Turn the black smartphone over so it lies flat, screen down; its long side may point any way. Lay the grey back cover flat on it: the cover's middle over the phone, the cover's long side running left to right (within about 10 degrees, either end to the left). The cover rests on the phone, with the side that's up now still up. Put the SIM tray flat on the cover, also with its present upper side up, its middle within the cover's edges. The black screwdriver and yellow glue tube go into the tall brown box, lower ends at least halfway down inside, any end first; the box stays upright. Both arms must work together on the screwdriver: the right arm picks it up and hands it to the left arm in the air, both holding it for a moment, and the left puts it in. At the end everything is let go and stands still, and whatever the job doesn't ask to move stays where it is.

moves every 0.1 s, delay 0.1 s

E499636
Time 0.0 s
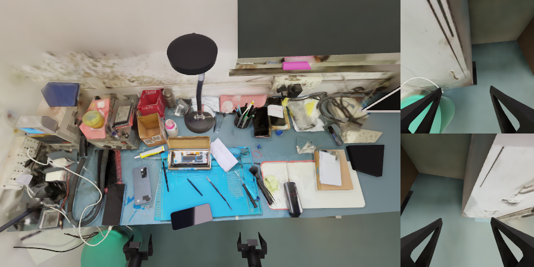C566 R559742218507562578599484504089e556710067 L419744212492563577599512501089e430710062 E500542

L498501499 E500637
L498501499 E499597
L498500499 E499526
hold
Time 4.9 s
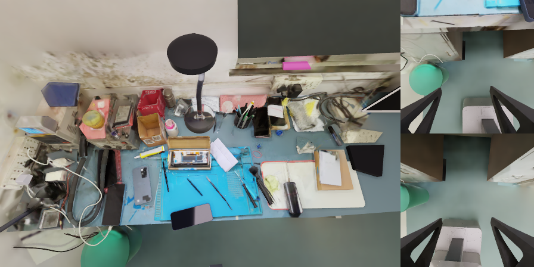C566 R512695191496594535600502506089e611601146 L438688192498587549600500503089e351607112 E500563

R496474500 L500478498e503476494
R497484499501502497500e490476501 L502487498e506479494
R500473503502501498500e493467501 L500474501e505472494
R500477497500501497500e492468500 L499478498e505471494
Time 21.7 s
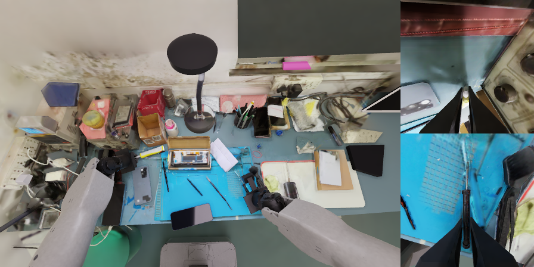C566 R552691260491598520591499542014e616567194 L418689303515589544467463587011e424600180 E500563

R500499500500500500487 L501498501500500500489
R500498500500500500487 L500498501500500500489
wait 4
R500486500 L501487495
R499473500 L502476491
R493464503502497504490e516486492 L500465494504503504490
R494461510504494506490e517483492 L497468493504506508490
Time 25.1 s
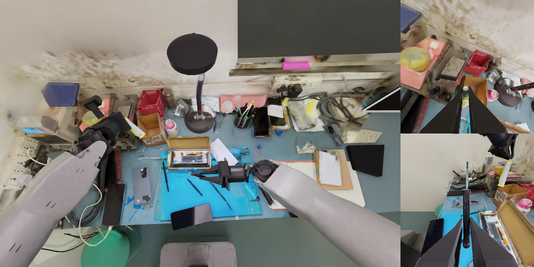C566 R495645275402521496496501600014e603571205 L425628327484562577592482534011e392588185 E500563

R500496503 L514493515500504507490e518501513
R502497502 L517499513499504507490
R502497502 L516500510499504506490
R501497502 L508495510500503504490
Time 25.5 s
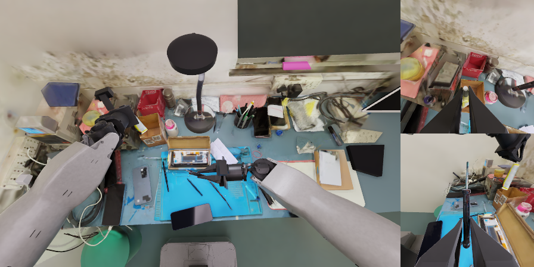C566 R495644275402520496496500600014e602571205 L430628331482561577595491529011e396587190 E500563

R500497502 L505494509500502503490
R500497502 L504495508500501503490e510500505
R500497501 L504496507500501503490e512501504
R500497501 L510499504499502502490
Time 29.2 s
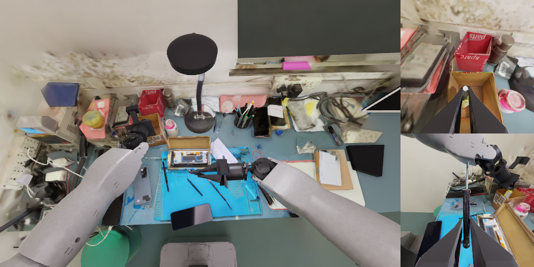C566 R495644275402520496496500600014e602571205 L433659335481561577597499525011e413591196 E500563

L502497503
L501495503500501500518
L501495503500501500518
L500495502501500501516
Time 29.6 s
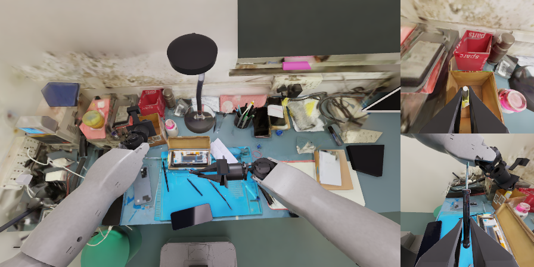C566 R495644275402520496496500600014e602571205 L433659336481561577597498525025e414591196 E500563

L500496502
L500498500
L499497501
L499498501
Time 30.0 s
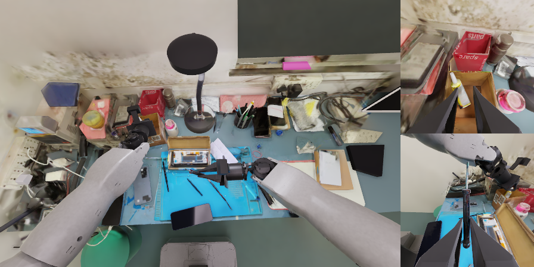C566 R495644275402520496496500600014e602571205 L433659336481561577597499524027e414591196 E500563

L499498500
L500498500
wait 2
L501487493
L503475487
L511465479500503498517
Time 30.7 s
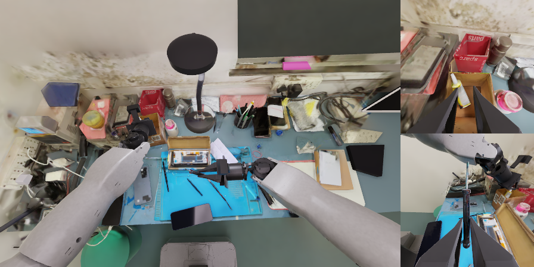C566 R495644275402520496496500600014e602571205 L437653335482560578597499524027e411591194 E500563

L508468470498504497517
L510477466498506497510
L513484466498508496500
L516487467497508496500
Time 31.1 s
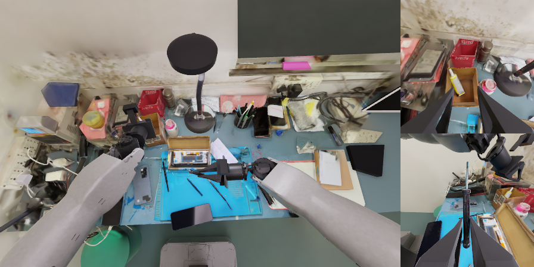C566 R495644275402520496496500600014e602571205 L442642324490562578598495517043e403593185 E500563

L517489467497508496500e487505474
L519488469498509495500e489504475
L520489467498509495500
L512495478498506497500
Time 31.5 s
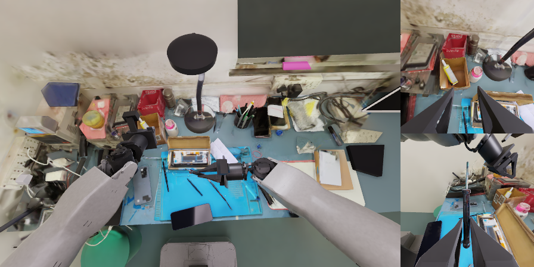C566 R495644275402520496496500600014e602571205 L449637313503564577599489505043e398595176 E500563

L510495479498506497500
L515492475497508496500
L520486469498509495500
L512492480499506497500
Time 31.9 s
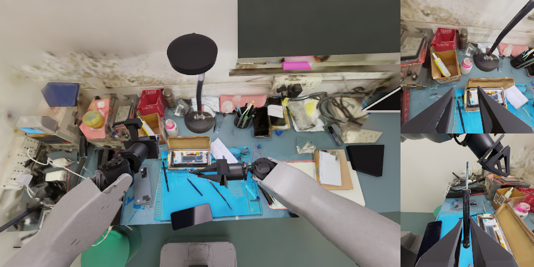C566 R495644275402520496496500600014e602571205 L456633304513565575599484496043e394594171 E500563

L511495478498506497500
L515493474497507496500
L520487468497509495500e491499483
L512493479498506497500
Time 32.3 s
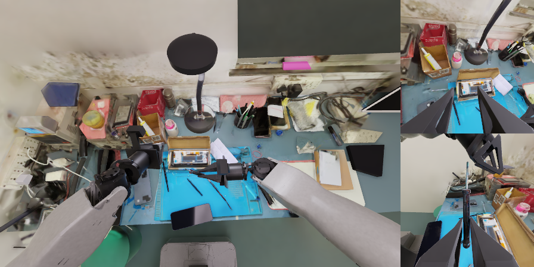C566 R495644275402520496496500600014e602571205 L462631295524566571597479487043e391594166 E500563

L512494478498506497500
L515491475498507496500
L520486469498509495500
L512491480499506497500
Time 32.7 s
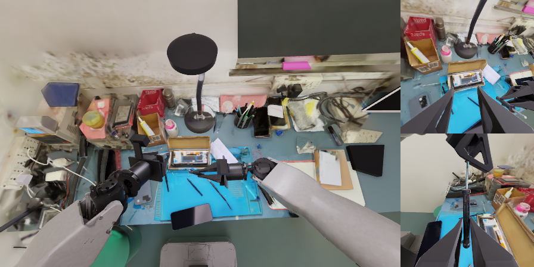C566 R495644275402520496496500600014e602571205 L469627287534566567594474478043e388594162 E500563

L511494479498506497500
L515492474497508496500
L520488467497510495500
L513492479498506497500
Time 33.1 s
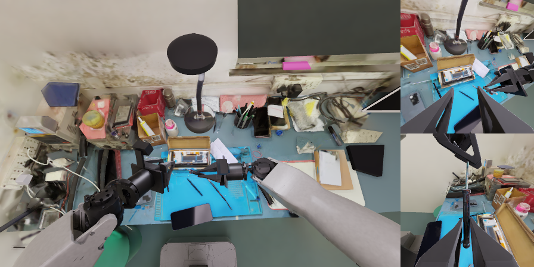C566 R495644275402520496496500600014e602571205 L475624278544565562590468470043e385593159 E500563

L512496483498505498500
L515497484498505497500e492493504
L518497483498506497500e491492505
L513496487499505498500
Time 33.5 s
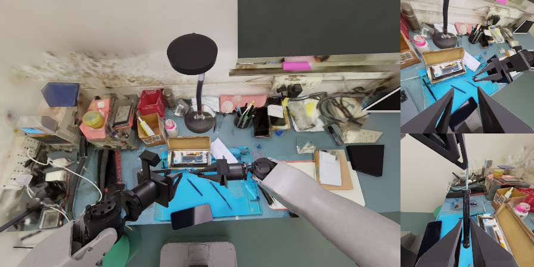C566 R495644275402520496496500600014e602571205 L482625268551567554586464464043e384592158 E500563

L505492497501503499500
L506496501
L505502503
L506503504e500497509
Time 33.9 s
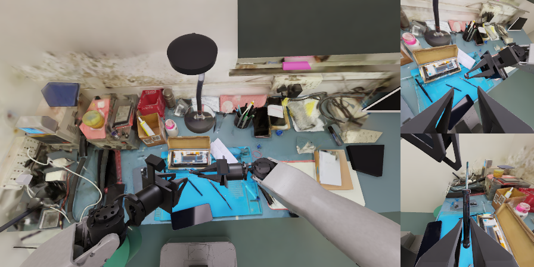C566 R495644275402520496496500600014e602571205 L483624269552566555585464462043e382591160 E500563

L506504503500501499500e500496509
L506502504
L504501506
L504501505
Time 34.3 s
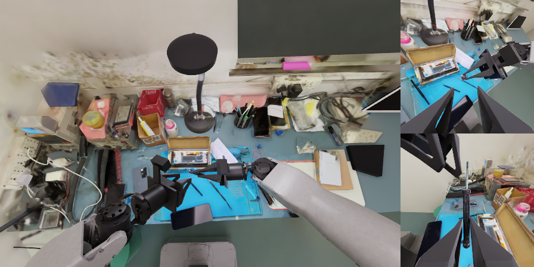C566 R495644275402520496496500600014e602571205 L485626270553566554584464461043e383591162 E500563

L504499504
L503498502
L501498501
hold
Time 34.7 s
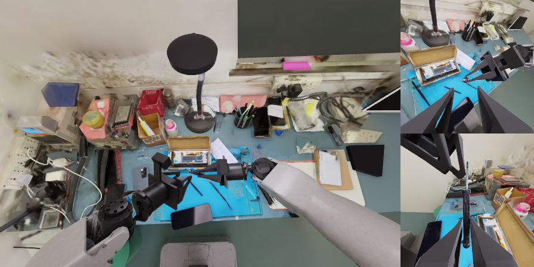C566 R495644275402520496496500600014e602571205 L486626271553565554584463461043e384591163 E500563

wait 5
L504505504
L508509508
L507508507
L507505506
L505505506
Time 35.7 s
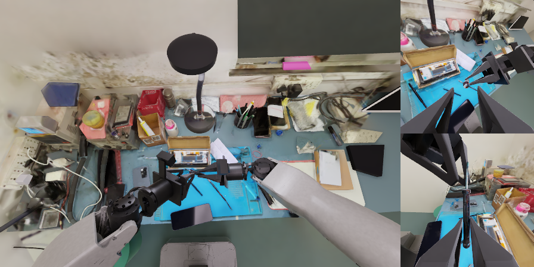C566 R495644275402520496496500600014e602571205 L489630273554565554584463461043e387592165 E500563

L505506505
L504502503
L504501503
L503503504
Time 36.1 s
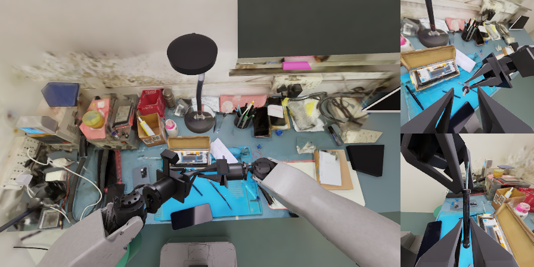C566 R495644275402520496496500600014e602571205 L490632275553565554584463461043e389593166 E500563

L504504504
L505503503
L503501502
hold
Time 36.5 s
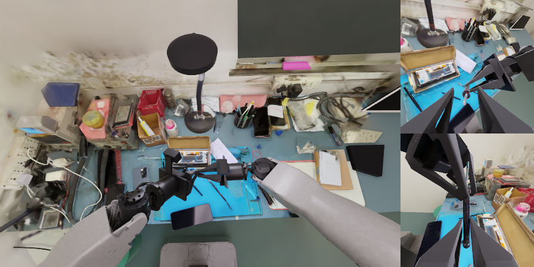C566 R495644275402520496496500600014e602571205 L491634276553565554584463461043e390593167 E500563

L500498500500500500460
L500499500499500500460
L500499500499500500470
L500499500500500500487
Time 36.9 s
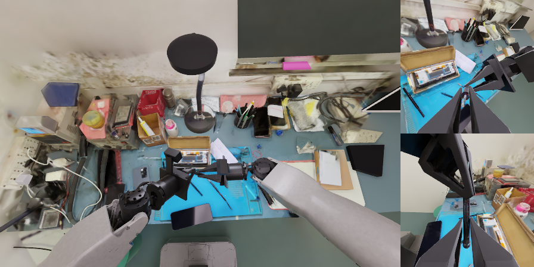C566 R495644276402520497496500600014e602571205 L492633276553565554584463461014e390593167 E500563

L500498500500500500487
L499499500500500500487
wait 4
R500499500500500500540
R500499500500500500540
R500499500500500500540
R500499500500500500540 L501498500
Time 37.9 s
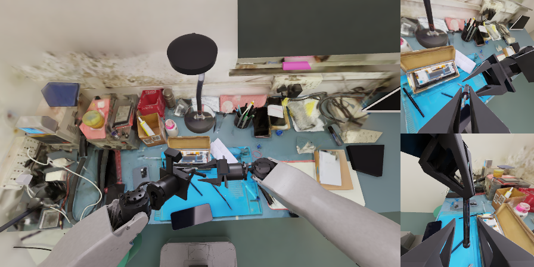C566 R495644276402520497496500600054e602571205 L492634276554565554584463461014e390593167 E500563

R500499499500500500536
R500499500500500500524
R500498500500499500508
hold
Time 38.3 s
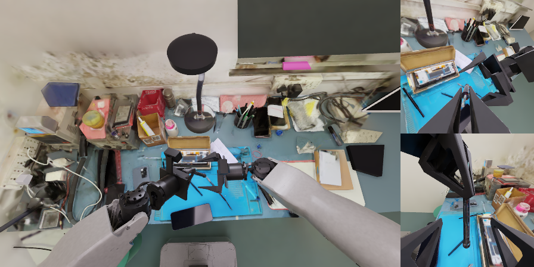C566 R495644276402520497497500600089e602571205 L492634276554565554584463461014e390593167 E500563

hold
hold
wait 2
R505502495500500496500 L487495502
R510505491500499492500 L475492504500499500490
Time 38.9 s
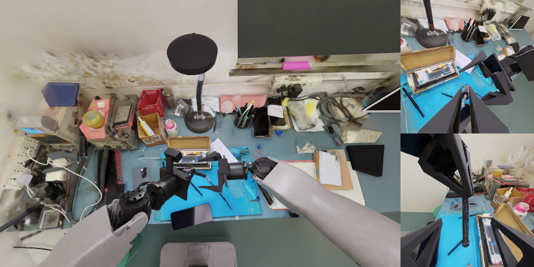C566 R495644276402521496496500600089e603570205 L492633276554565554584462461014e389593167 E500563

R507509487501498487500 L468494514499495502490
R503513486502498485500 L466497525499492504490
R498511486502498487500 L475498524498493503490
R496510486501497488500 L480498526498493502490
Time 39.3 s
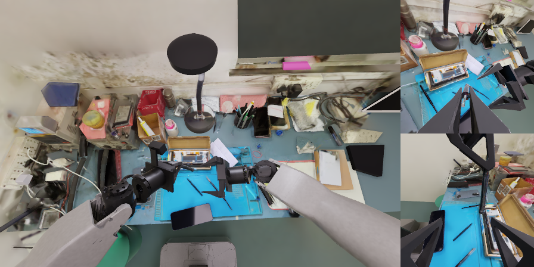C566 R498649271408539495494498600089e607567205 L478632283547567557588465468014e387591168 E500563

R495511486501497488500 L481498529498492502490
R496511486502498487500 L479498533498491503490
R497506491501499492500 L488497522499494502490
R498506490501498492500e501500497 L489497521499494502490
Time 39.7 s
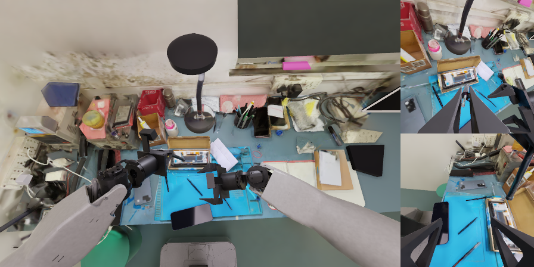C566 R494653265415552493490498600089e608565206 L470632294538571560592468479014e389591172 E500563

R500511489501498489500e500501497 L484499525498492502490
R497512485501498487500 L480500531498491503490e507495518
R496508487501499492500 L486497523500494502490e501493516
R497509487501498492500 L486493525500494502490
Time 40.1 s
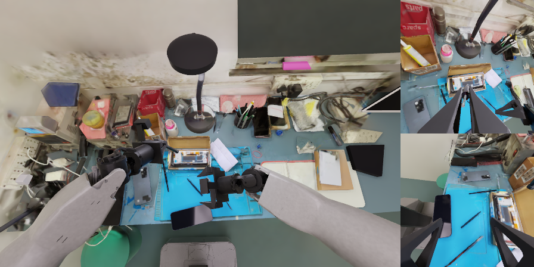C566 R495658261424564492488498599089e608565206 L464633303530573561595470488014e392591177 E500563

R497511487501498489500 L482497527499493502490
R496512487501498487500e495505499 L478501531498491503490
R493505490501498493500e495506496 L487499521498494502490
R493507489501498493500 L490496522499494501490
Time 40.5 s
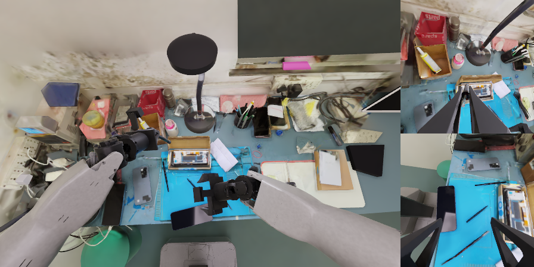C566 R494661259433574494486496599089e607566206 L455634312521576562597474499014e394590183 E500563

R497513483501498489500 L485497526499493502490
R496514481501497487500 L479499532498491503490e510492523
R495507489501498492500 L486496523499494502490e505491518
R493504493501498492500e492508497 L486493524500494502490
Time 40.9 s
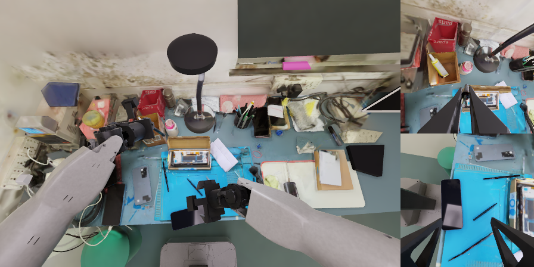C566 R494668251445583491482499598089e604568207 L449634322513578562597477509014e398588190 E500563

R496508491502498489500e491510496 L483496527499492502490
R495512484501498488500 L479501531498491503490
R494512480499498493500 L488499521499494502490
R493513480500498490500 L489494522500494502490
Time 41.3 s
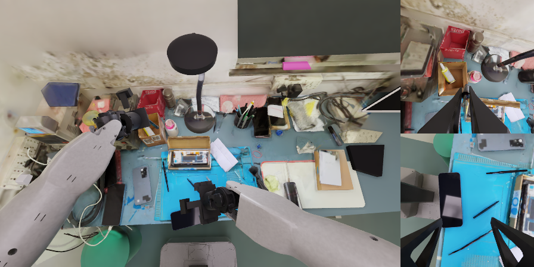C566 R493671249457590493480498598089e600570207 L442635330505579561596481518014e401586197 E500563

R495516481502497483500 L487496524499493502490
R495511486502497488500e485511498 L490498517499495501490
R488509489501497493500e483515495 L497494508
R492513490502499492500 L501496501
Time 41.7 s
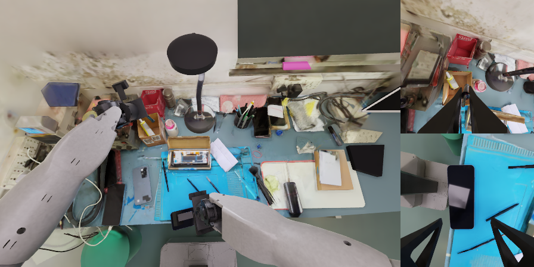C566 R490674245471596495477498597089e595574208 L438633337500580560595482524014e404584202 E500563

R501522482500499489500
R497514485499498493500
R496509494500499497500e490511491
R498508498e493512488
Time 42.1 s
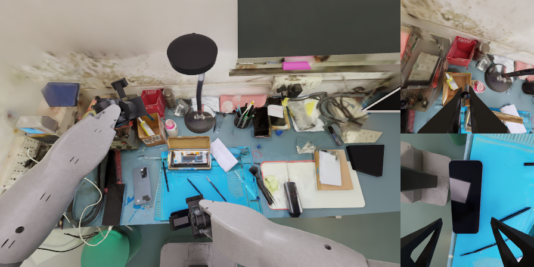C566 R491681241482598495474500597089e591577207 L438633337500580561595482524014e404584202 E500563

R500511496
R502513490
R501511493499499498500 L501498501
R501508497 L501498501e496495503
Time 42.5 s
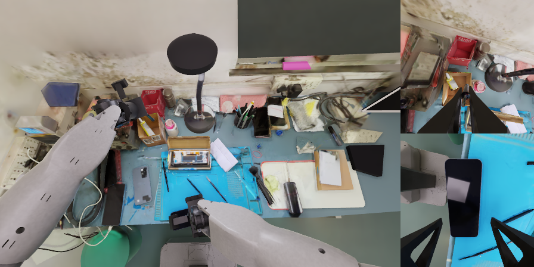C566 R492685241483598496476500597089e589580204 L438633337500580560595482524014e404584202 E500563

R498507497e494508491 L500498500e496495503
R499505498e496508490
R500505494 L497497501
R500503493 L498496502
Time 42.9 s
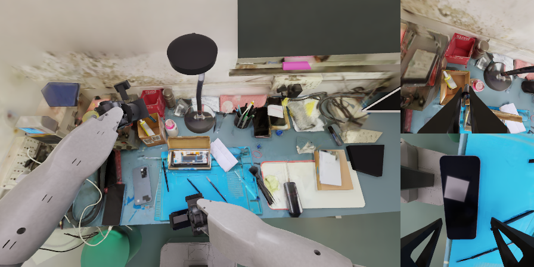C566 R491686242484599496475499597089e588582203 L439634336501580560595481524013e404584202 E500563

R500501495 L499498501
R500500497 L500498501
R500500497
R500500498
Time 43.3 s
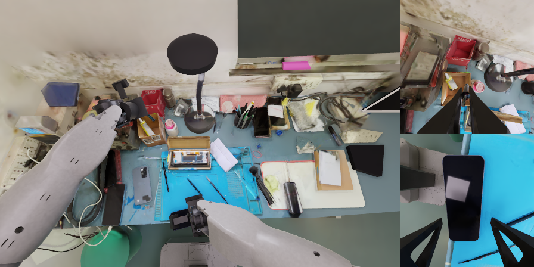C566 R491687241484599496475500597089e588582203 L439633337500579561595482524013e404583202 E500563

R500500498
hold
hold
hold
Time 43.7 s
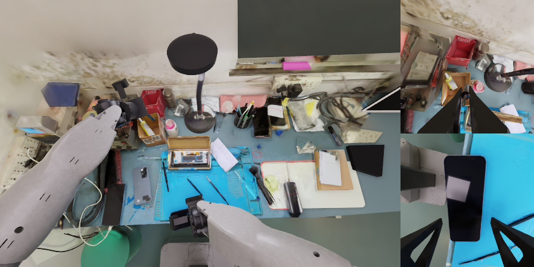C566 R491687240484599496475500597089e587582202 L439633337500579561595481524013e403583202 E500563

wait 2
R501502499 L500511500
R503506497 L500524500
R503507497 L500536499
R502507497 L500538498
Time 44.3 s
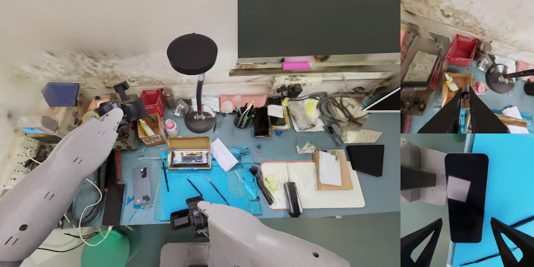C566 R492689239484599495475501597089e587583202 L436640337499579561595482524013e404583202 E500563

R500504500 L505529498
R499503501 L505527499
R499504500e497504494 L502528500
R499504500e497504493 L501526500
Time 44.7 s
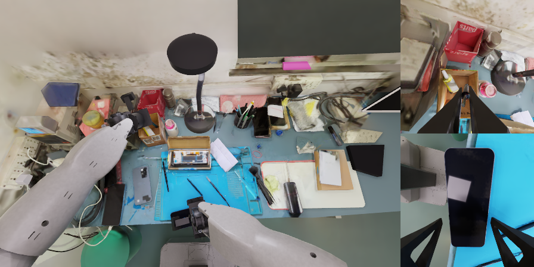C566 R493691240484599496475500597089e586584201 L437653337500579561595482524013e408584203 E500563

R499503498 L502515499
L504510500
R500498501 L503510502
R500498501 L503511502
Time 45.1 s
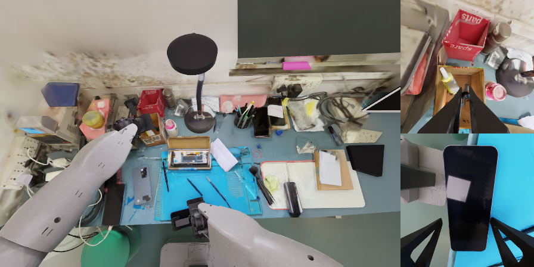C566 R492692239484599496475500597089e586585200 L437659337500580561595482525013e410585204 E500563

R500498501 L503510500e511501501
R500498501500501500461 L503507500e510501500
R500498501500501500461 L505507499
R500498501500500500474 L504508498
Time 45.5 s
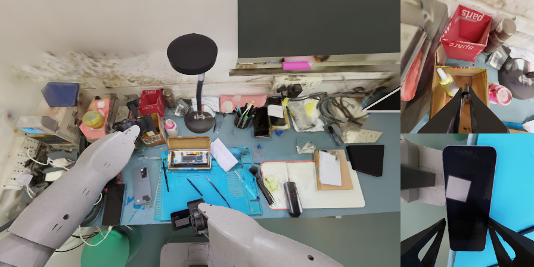C566 R492692239484599496475500597070e586585200 L438663337500580561595482524014e413585205 E500563

R500498500500500500481 L502508499
R501498500500500500481 L502508499
R500498500500500500481 L503504500
L504500501
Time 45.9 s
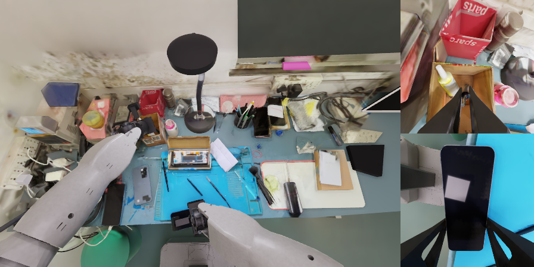C566 R492692239484599496475500597070e586585199 L437666336499580560595482525014e414585205 E500563

L504497501500501500517
L503497501500501500517
L502498500500500500515
hold
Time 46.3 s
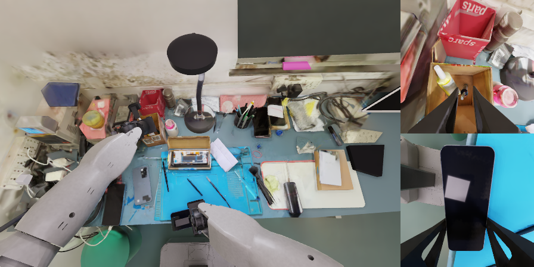C566 R492692239484599496475500597070e586585199 L437666337499580560595482525028e415585205 E500563

hold
L502500499
hold
hold
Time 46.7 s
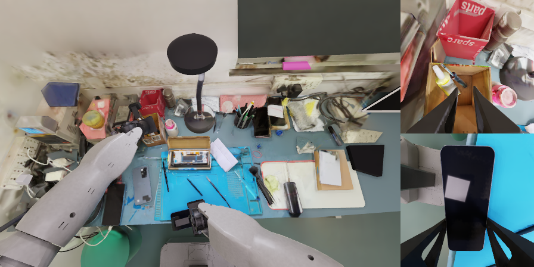C566 R492692239484599496475500597070e586585199 L438666337500580560595482524028e415585205 E500563

hold
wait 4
R500488500 L500484497
R500476500 L500469494
R498470502500500506490 L504457487504505498540
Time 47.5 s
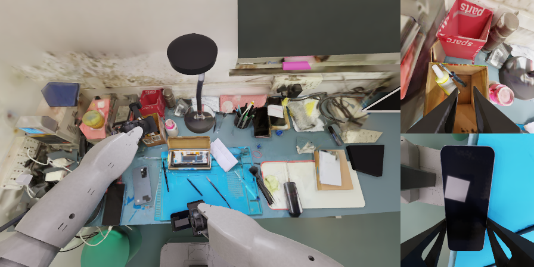C566 R491689237484599494475502597070e588584199 L441660336500580561595481524028e412586203 E500563

R500469510500502511490 L498458480506507497540
R502476513499503516490 L496478470508511496540
R503483510499503518490 L498495466509514495528
R502487505498502519490 L500502464510515495517
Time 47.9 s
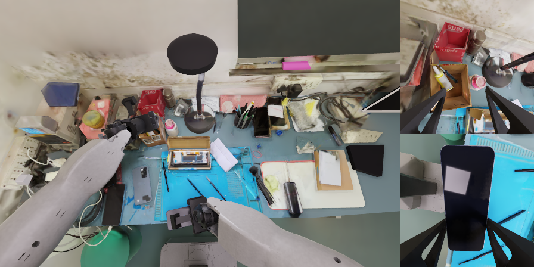C566 R490679244464593494478497597070e595582197 L443647329515571569596473506084e399588192 E500563

R501488501497502519490 L502502464510515494506e468502464
R500487504497502519490 L502498467511515494500e472500468
R501486508498503518490 L503499467510514494500
R501486508498503519490 L503498468510515494500
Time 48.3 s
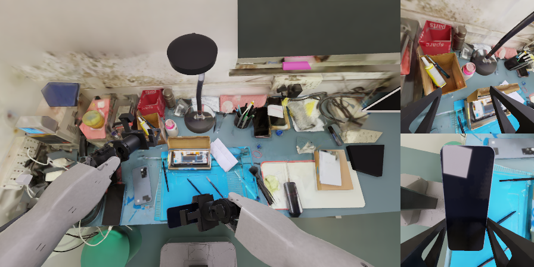C566 R491674244442581490481498598070e601581192 L447647316537557574592465481089e388588180 E500563

R499484509499503520490 L503497469511515494500
R500485508498503519490 L502497470511514494500
R499487506497502519490e499506486 L503497469511514494500
R499486507498502519490e496507487 L505499467510515494500
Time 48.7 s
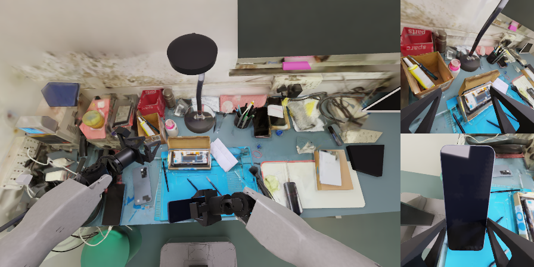C566 R490667248422561490485496599070e602582188 L450645305557540572582463456089e380586172 E500563

R498485507498503519490 L505499468510515495500
R497486505497503519490 L504497470511515495500
R495484506498502520490 L504497470511515494500
R496484509498503520490 L503499470510514494500e499501489
